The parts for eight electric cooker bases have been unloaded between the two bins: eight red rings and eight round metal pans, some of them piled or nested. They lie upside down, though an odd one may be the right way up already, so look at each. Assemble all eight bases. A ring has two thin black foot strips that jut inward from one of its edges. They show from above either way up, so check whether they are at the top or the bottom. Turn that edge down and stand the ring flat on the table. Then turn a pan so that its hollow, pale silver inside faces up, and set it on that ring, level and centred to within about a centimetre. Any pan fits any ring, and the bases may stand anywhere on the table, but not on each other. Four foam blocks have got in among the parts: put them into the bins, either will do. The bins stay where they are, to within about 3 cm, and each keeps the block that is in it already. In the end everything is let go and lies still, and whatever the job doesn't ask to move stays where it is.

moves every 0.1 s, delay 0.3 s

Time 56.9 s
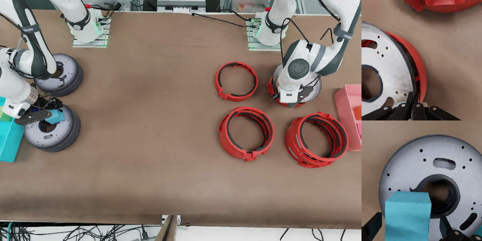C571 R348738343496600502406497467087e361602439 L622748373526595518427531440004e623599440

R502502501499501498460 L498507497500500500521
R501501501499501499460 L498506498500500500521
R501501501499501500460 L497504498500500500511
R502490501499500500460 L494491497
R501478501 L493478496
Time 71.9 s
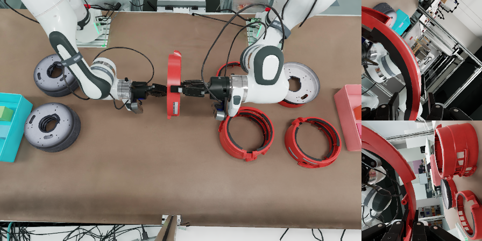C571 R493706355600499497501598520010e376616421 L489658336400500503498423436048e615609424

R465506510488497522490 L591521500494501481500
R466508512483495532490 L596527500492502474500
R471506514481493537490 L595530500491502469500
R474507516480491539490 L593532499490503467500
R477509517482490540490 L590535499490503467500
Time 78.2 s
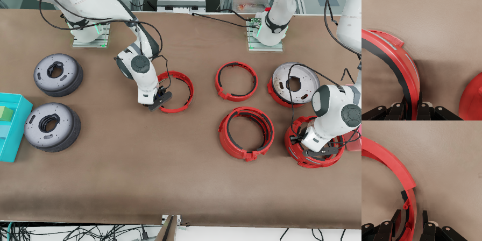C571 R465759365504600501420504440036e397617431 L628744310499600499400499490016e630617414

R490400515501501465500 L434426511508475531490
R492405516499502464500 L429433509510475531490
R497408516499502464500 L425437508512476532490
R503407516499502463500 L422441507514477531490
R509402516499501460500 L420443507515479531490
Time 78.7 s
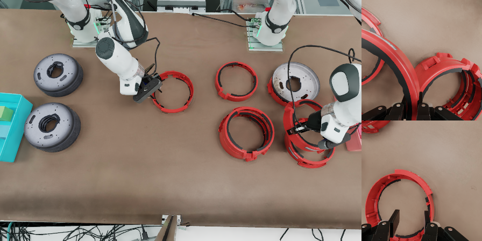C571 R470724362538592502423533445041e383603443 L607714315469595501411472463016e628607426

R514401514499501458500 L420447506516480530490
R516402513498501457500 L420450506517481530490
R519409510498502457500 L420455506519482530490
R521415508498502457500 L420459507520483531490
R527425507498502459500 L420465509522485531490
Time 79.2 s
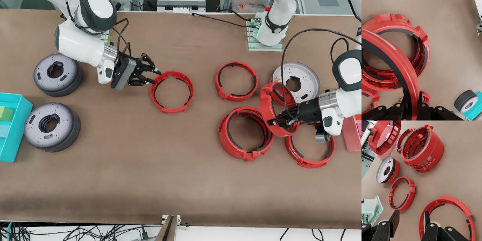C571 R475689364579562500447568449041e373596458 L578694319437578502441454434016e627604431

R533433505498503460500 L419470509524485532490
R534452503498503471500 L419477508528487534490
R536470500497502481500 L419482506530488536490
R527484499497502489500 L425489502531490535490
R519488497497501493500 L431493499530492535490
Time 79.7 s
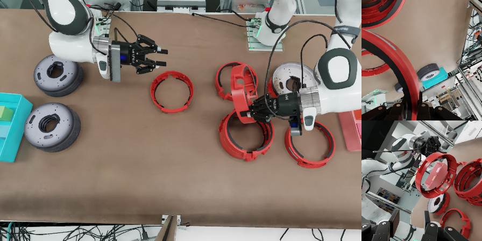C571 R485662365598519499483586452041e371595461 L550681323415553503471458414016e625604431

R510490495497502494500 L445495496525495530490
R504491493496503495500 L457495493520496525490
R503491494496503495500 L476492489513497517490
R503491495496503495500 L489487485507497512490
R502493497497502496500 L497483483503498509490
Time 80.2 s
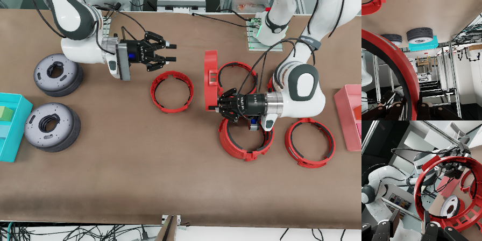C571 R493657367600506499494588453041e373596458 L520680329401513505494488401016e623610422

R502495499498501498500 L499481483502498507490
R500497499 L499482484501498507490
L499484485501497507490
R499499499 L500488487501498506490
L500494491501499504490
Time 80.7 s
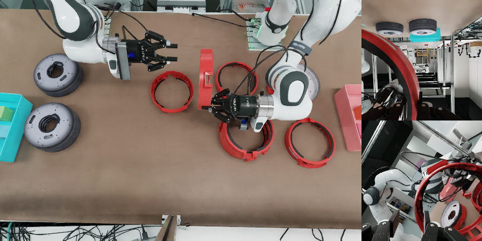C571 R494655366600503497496587450041e373596458 L516681330400506505495496400016e623613418

L500497495
L500499497
hold
hold
L499499502
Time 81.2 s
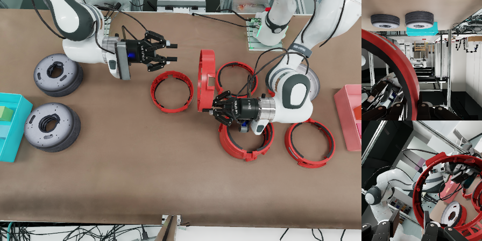C571 R494654365600502496496586450041e373596458 L516677326400500503497497400016e624614416

L500500502
hold
hold
hold
hold
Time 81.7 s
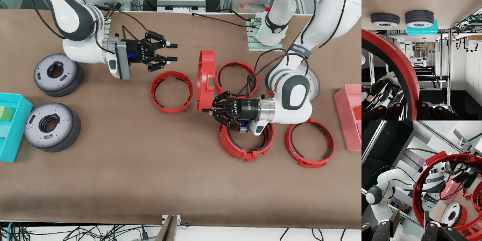C571 R494654366600502497496586450041e373596458 L516677326400499504496497400016e624615416

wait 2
R512500500
R525500500500502500500
R547500499500503500500
R564503497499504501500
R566504496499503501500
R562505494
R548506490
R537505488 L500501502
R523504489 L500501502
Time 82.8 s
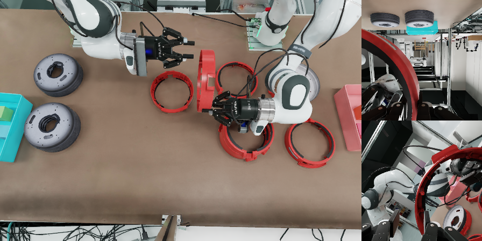C571 R510653367600501494496586450041e377598454 L516677326400500504496497400016e624615416

R514503491 L500501502
R508502494
R505501497
R504501498
R504502499
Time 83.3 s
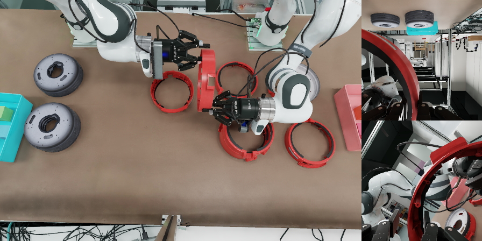C571 R521654365600501494496587450041e382601447 L516677326400500504496497400016e624614416

R503502500499501501460
R502502500500501501460
R501501499500500500460
R500501498500500500475
R500499498500500500490
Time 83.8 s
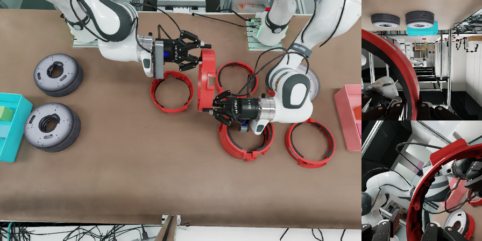C571 R522654365600502493495586450033e383602446 L516677326400500504496497400016e624614416

R499499498500500500490
R499499498500500500490 L499501500500500501533
R499499498 L499501500500500501533
R499499498 L499501500500500501533
L498501500499500500524
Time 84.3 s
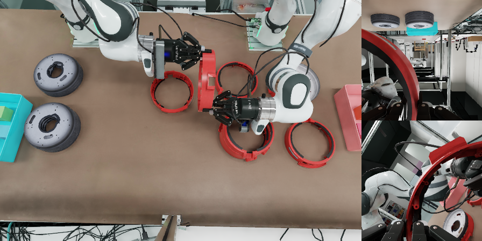C571 R522655365600502493494586450010e383602446 L516677326400500503497497400016e624614416

R488499502 L509501500499500500512
R476499505 L520501499
R454507510503499506491 L541503501496500498500
R434513516506499511491 L559503505492501496500
R419522525510499521491 L566509516479503489500
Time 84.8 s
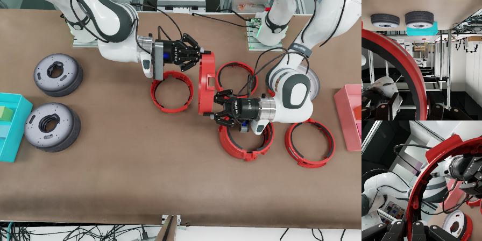C571 R521655363600502492494586450009e382601447 L516677326400500503497497400049e624614417

R413526533514500527491 L566514526468505482500
R413532538516502533491 L556518533461508477500
R415537540517504535491 L547519538458510474500
R417545540517506536491 L541521539457513473500
R418551538516508536491 L540525539457515472500
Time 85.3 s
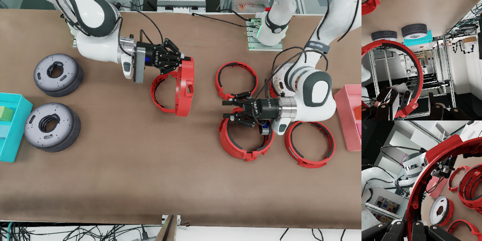C571 R502664363598521493478588458009e377598455 L536681326401511502496478403048e628610422

R417559536515510537491 L541528540458518473500
R417564535515511538491 L542530540459520473500
R418568535514513539491 L542533541461523473500
R419570534512514540491 L542534541463526472500
R422571533510516540491 L541534542465529472500
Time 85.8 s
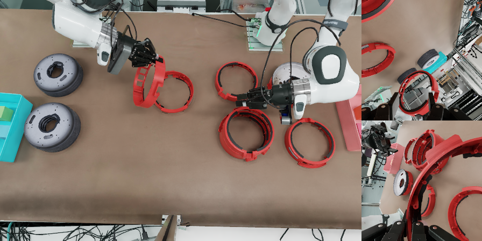C571 R476681373578562496439576478009e370594471 L550688338410542503468437429048e624600439

R424571532509517541491 L540534542466531472500
R429571529507517542491 L537534541468533473500
R433570526505518542491 L536534541470535473500
R443571521503516537491 L534534541473538472500
R452573518503514532491 L533534540475539472500
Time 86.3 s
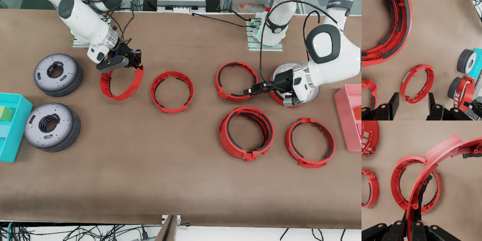C571 R452707383539592501408539500009e371594475 L564700351429571503431432477048e620595454

R465566512502510522491 L531534537478541472500
R477558506502507513491 L530533535480542472500
R486539503501504507491 L528534533484544473500
R489523502501502504491 L526533530486545473500
R490509501500502504491 L524537528490543474500
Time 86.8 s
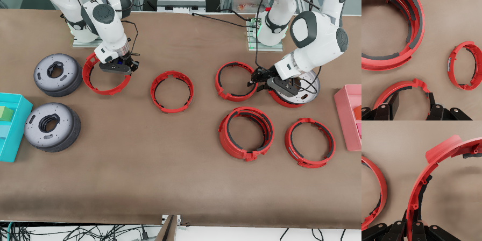C571 R435731390499600501401499517009e375595468 L576713364458591503414459531048e615594466

R491502500498501504491 L522541526492541476500
R490500500498501504491 L517540519495532482500
R489501501498501504491 L511539512497523488500
R489501502499501504491 L505528505499514494500
R490501503499501503491 L501518500501509497500
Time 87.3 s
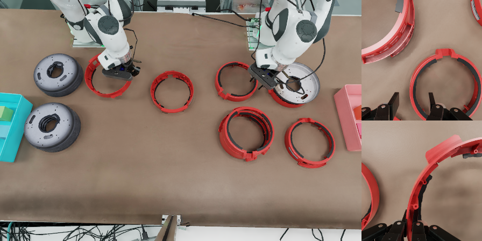C571 R435738390498600504402497519009e375596458 L584725374488599502431490571048e613594470

R492501504 L500510497501507498500
R494500503 L499506495501506499500
R496499502 L499504495501505499500
R498497500 L499504495501505499500
R498496499 L499503495501504499500
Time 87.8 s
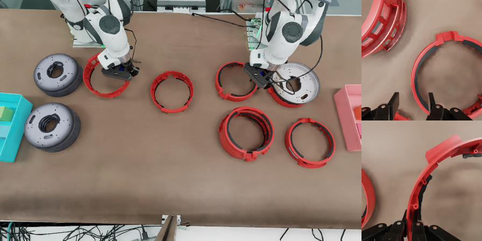C571 R433739390495600503402495520009e375596458 L587734378498600501442498581048e612594468

R499496499 L498503495501503500500
R499497499 L497501496
R499498500 L498501498
hold
hold
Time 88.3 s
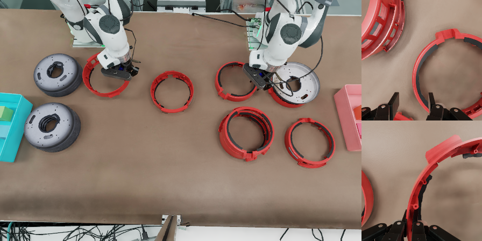C571 R432739391495600502402494520009e375596459 L587735377499600501445499584048e613594466

hold
L501498501
L501498501
L501498501
L501498501
L501498501
L501498501
L501498501
R502512502 L501511500
R504523503 L502524500
R505542504 L502546500
R508560505 L500567501
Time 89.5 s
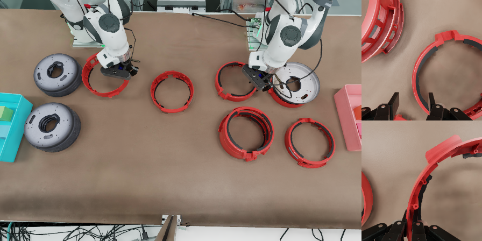C571 R431739391494600502402494520009e375596459 L586735377499600502446498584048e613594463

R510564505503500496491 L496570503502498503500
R511561505505500495491 L491566504503497505500
R510550503506500496491 L491553504504497505500
R509539500504500497491 L493541501503497504500
R508526497503500499491 L492525498502498502500
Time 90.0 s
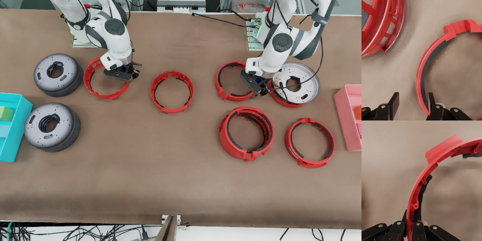C571 R430750392492600498402492520009e375599450 L589749376503600498448503585048e617596450

R506517498 L492514498
R506512498 L492507498
R505510498 L494504499
R504509498 L496504500
R504510498 L497505501
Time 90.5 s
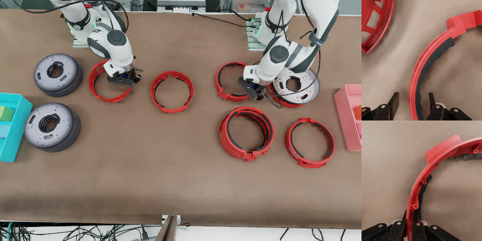C571 R431760393493600501402493520009e375604438 L588760377499600502447498585048e621602435

R504510498 L497504501500498501460
R504509499 L497504501500499501460
R504508499502500499527 L498504501500499501460
R504505500501500499527 L499503501500500501466
R502502499501500499527 L499502500500500500481
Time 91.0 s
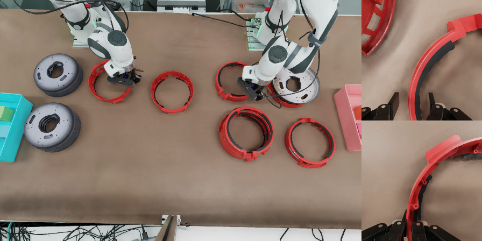C571 R431760393493600501402493519009e375604438 L587760377500600501446499584048e621602435

R501500500500500500517 L500501500500500500484
R500488500 L500489500500500500484
R500478501 L500478501500500500484
R501458499 L500459501
R500440498500500500500 L503440501
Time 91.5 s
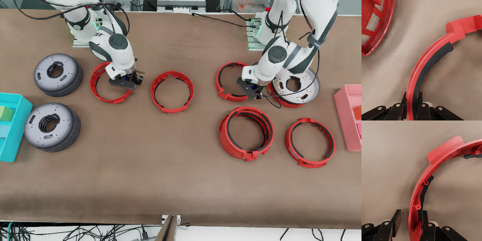C571 R432762392494600503402493520036e376605436 L587761377499600501445499584017e621602435

R497426488499505495506 L498428501500495503490
R494420479498509490506 L491423502499490506490
R491427474498514485505 L477431503501482513490
R489436474499518481500 L465442504503476520490
R492445474502521477500 L453454504506472525490
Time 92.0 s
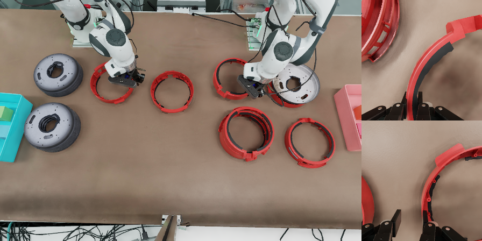C571 R438749389500600505403499524038e375601443 L582749375493600503441493581016e618598445

R494451473504523474500 L446462503509471528490
R497453468507524472500 L440467501513471529490
R502451464509524469500 L434468499515471531490
R508450459512523467500 L428469497517472531490
R512450456513522465500 L423471496520472532490
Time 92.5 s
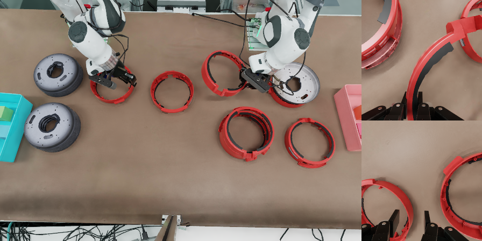C571 R439728376530595502417525550041e373596459 L567732375466594502421471554016e613595462

R516453453515521464500 L419474495523474532490
R520458450517520463500 L418476493525475533490
R523465448519518463500 L418477491527477533490
R525469446521516462500 L419478490528479533490
R526472446522515461500 L421479489530481533490
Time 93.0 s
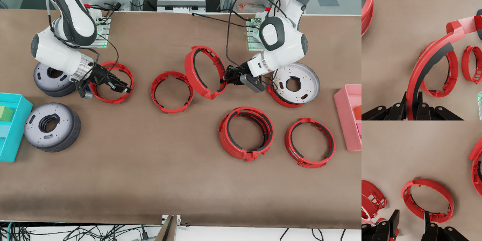C571 R440711361565576501452540578041e369596457 L542723375433574502426434513016e613595457

R526473446524514461500 L423479488531483533490
R527474447526512461500 L426479488532485533490
R528474448526511461500 L430479487532487533490
R534474447525509463500 L436480487531489532490
R539475447522507465500 L441480486530491531490
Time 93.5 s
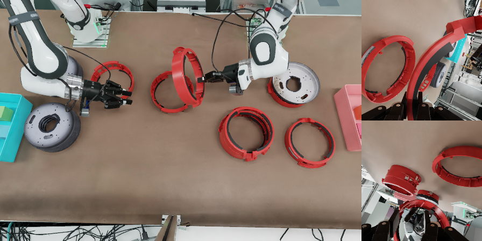C571 R448702345591542502485528595041e363603438 L515718375410543504458415467016e613601440

R541478457515505474500 L451480485524493526490
R542479467508504483500 L459480485519495522490
R531479478503503489500 L472479485510496515490
R520476485501503493500 L481477487504496511490
R510476488500503495500 L488476488501496507490
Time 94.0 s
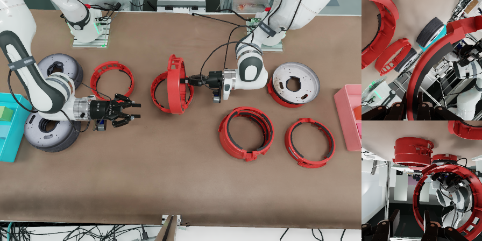C571 R459701330600507501499501600041e358617418 L496717375401511505489428432016e613613419

R504477488499504495500 L492474491499497506490
R502479490499504496500 L493474492498497505490
R502481491499504496500 L493475493498497505490
R502484494499503496500 L495479494498497504490
R500488497499502497500 L499485497498498502490
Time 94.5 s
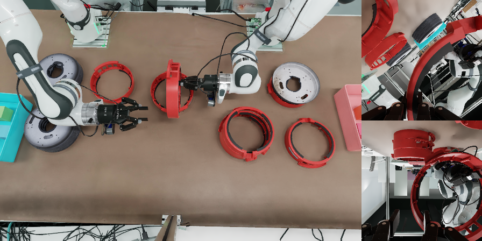C571 R464700328600503502498499600041e360622414 L491718373400503504495433426016e613619413

R499493499 L503491499
R497496500 L505496500
R498499501 L505500501
R499500502 L504502504
R500500503 L503502505
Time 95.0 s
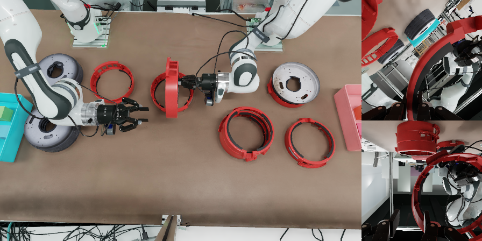C571 R466695325600499499501499600041e360622414 L489712371400499502500432427016e613618414

R500500503 L501501504
R500500503
R499500503
R499500503
R499500503
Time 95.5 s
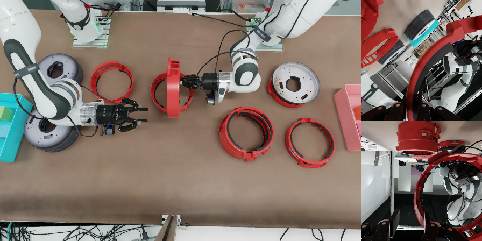C571 R465695325600498499501500600041e359622414 L490712371400499501500432427016e613617414

hold
hold
hold
hold
hold
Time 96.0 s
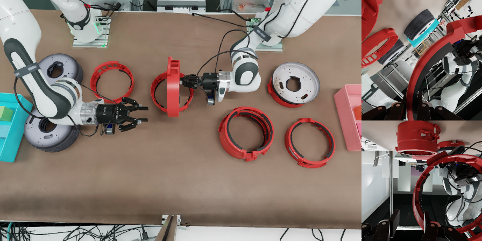C571 R465695326600499499501500600041e359621414 L490711371400499501500431427016e613617415

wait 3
R512500499500500501500
R524500499
R545500499501500502500
R563501498501500503500
R566502496501500503500
R561503493
R548505489
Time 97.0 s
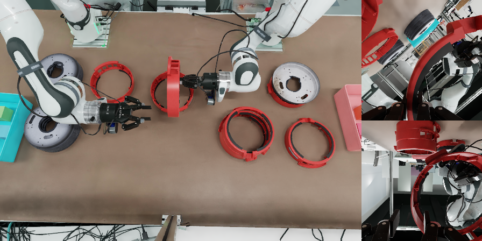C571 R470694327600499499501499600041e361621415 L490711371400499501500431427016e613617415

R536507485
R523508484503501498500
R515508485503501498500
R511507485503501499500
R509506486503501499500
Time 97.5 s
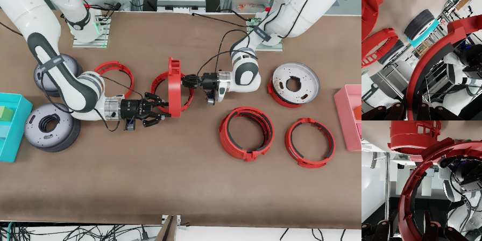C571 R487693329600503500500502600041e369622414 L490712372400499501500432427016e613617415

R509505488503501499500
R509506489503501499500
R508505490503500499460
R506504492502500500460
R504502495501500500460
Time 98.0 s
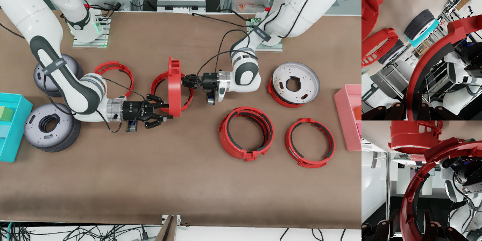C571 R489694328600502499501501600041e370624413 L490712372400499501500432427016e613617415

R501500498500499501474
R500499501499499501490
R499498502499499501490
R499499502499499501490 L499500501500501500532
R499499502 L499501501500501500532
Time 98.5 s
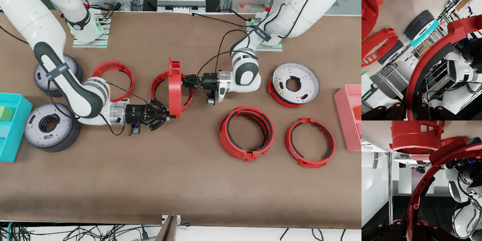C571 R492695325600500498502498600010e371627410 L490712371400499501500432427016e613617415

R499499502 L499501501500501500532
R499500503499500501491 L499501501500501500523
R487500505499500501492 L510501501500501500512
R475500507498500501492 L521502500
R470501518488499507492 L541501496498501496500
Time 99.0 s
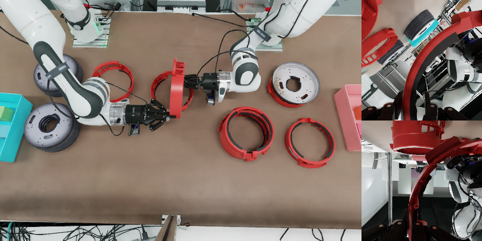C571 R491695324600501499501499600008e370627410 L490711371400499501500432427042e614617415

R468502530478498512492 L558500494495501493500
R477501544467496518492 L566497488490502482500
R488503554460494523491 L566492483485502473500
R497508563456492527491 L559487476481503466500
R504507566455490528491 L553486475478505461500
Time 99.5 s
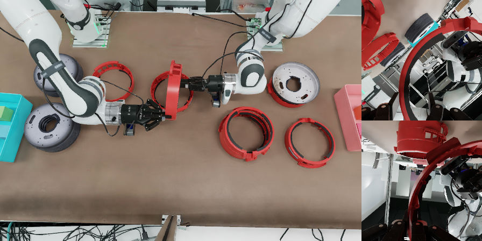C571 R487696326600506499501510599008e369624413 L498713368400503502497430429048e616615417

R509507568455486528491 L550488474478507460500
R511508568456484527491 L548491470479508461500
R513509568457481527491 L545494464480510463500
R515511568458479526491 L543497459482511464500
R518512570460476526491 L540500457484512466500
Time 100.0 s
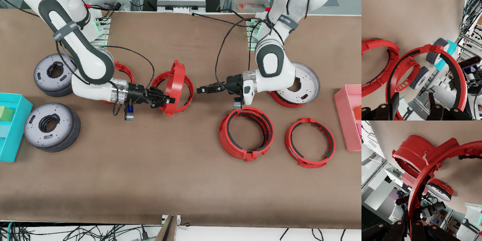C571 R491699344593536498479558579008e374610428 L518709358410543503461424449048e616602435

R520513571462473526491 L537501456486513467500
R521514570465472525492 L534503457487514468500
R522514567468471524492 L532505457489516468500
R520514562473473523492 L528509458492518467500
R517514557476474521492 L527513459494519466500
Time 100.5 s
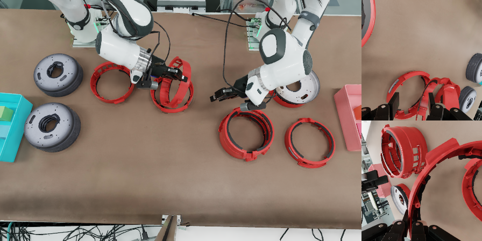C571 R504703369577564498440574531008e383604442 L533705345441581501422443474048e615600441

R515514553478475521492 L524518460497519467500
R514515550480474521492 L522523461498518468500
R518517553481471523492 L516530468500513476500
R524518557482467525492 L512536474501509483500
R530519557483464526492 L509532482502505491500
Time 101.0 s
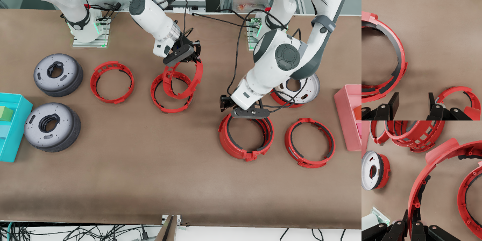C571 R517707391559580497420558483008e389603448 L544704334478597498403478498048e612602435

R537522555484462527492 L509523488502503494500
R541526552487461527492 L509514492502502496500
R543530550489460527492 L508508494501502496500
R547534550492459526492 L507506495501502497500
R550536552494460526492 L507507495501501497500
